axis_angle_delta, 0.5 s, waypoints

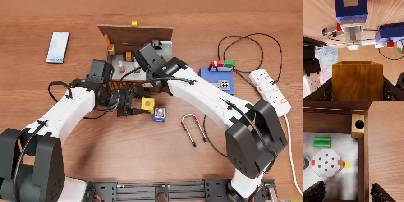R 415 -18 114, 56 -9 -82, -7 -100 6, 55. L 275 37 131, -8 -88 -47, 99 -14 9, 42. Camera 65 30 792, 32 -1 -95, -3 -100 0

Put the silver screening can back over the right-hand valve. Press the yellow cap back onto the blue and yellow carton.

right position: -2.3 -2.5 1.1; rotation: 0.46 0.88 -0.12 7.8; gripper: 3.0
left position: 0.0 0.0 0.0; gripper: 3.4
